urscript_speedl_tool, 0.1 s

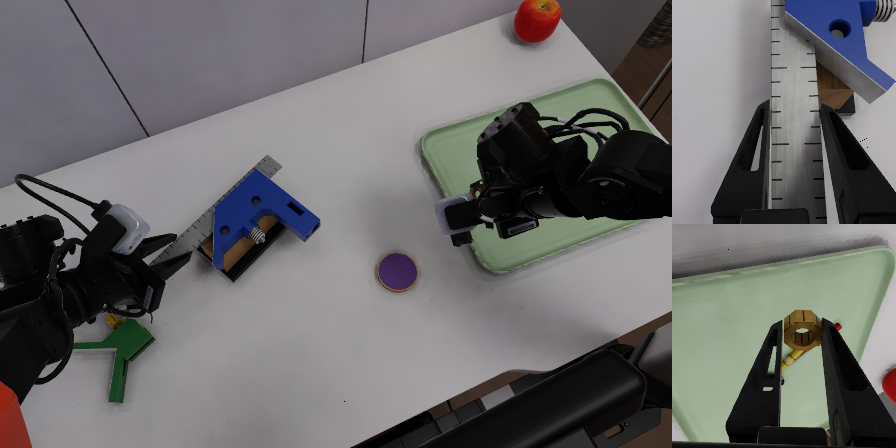R 202 602 320, -18 88 44, -31 -48 82, 22. L -212 601 238, 53 57 63, 76 1 -65, 30. Camera 687, 0 91 41, 100 0 0

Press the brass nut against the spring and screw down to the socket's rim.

speedl(in_tool([0.088, 0.017, -0.004, -0.46, -0.03, -0.19]), a=5) # right
rq_move(237) # right
speedl(in_tool([0.000, 0.000, 0.000, 0.00, 0.00, 0.00]), a=5) # left
rq_move(216) # left
